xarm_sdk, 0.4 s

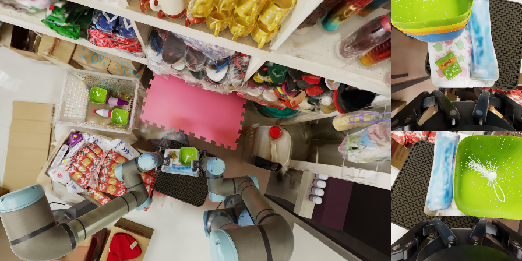R 263 -287 371, 1 17 -98, 100 -7 0, 76. L 302 -73 371, -3 -10 -99, -96 26 0, 76. Camera 366 -223 1629, 6 -4 -100, -8 -100 4
right.set_servo_cartesian([262.7, -287.4, 370.6, -179.9, -10.1, 85.8])
right.set_gripper_position(733)
left.set_servo_cartesian([301.8, -73.0, 370.6, 179.8, -6.1, -105.3])
left.set_gripper_position(736)

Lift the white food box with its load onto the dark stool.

right.set_servo_cartesian([259.6, -301.0, 371.4, -179.9, -5.7, 85.9])
right.set_gripper_position(728)
left.set_servo_cartesian([302.8, -61.3, 372.5, 180.0, 0.7, -105.3])
left.set_gripper_position(728)
